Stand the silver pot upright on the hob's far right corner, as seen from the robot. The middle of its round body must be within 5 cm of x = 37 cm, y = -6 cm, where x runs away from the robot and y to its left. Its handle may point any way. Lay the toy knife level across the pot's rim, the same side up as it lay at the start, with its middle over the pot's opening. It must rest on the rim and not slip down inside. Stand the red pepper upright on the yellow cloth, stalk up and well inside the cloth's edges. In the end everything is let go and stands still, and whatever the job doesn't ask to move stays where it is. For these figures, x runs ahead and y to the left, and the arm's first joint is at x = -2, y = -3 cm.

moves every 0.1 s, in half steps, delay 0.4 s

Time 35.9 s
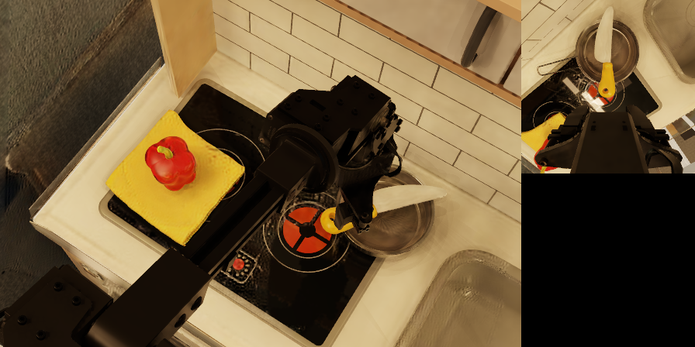C567 R516664317501600500469500595042

done
